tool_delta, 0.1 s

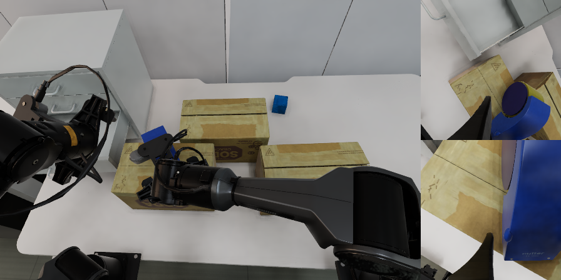R -127 521 223, -20 89 40, 89 -1 46, 81. L -250 372 250, -8 82 57, 48 -47 74, 83. Camera 705, -6 84 53, 100 8 0

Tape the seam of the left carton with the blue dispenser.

R496506464501498500501 L500500500500500500499
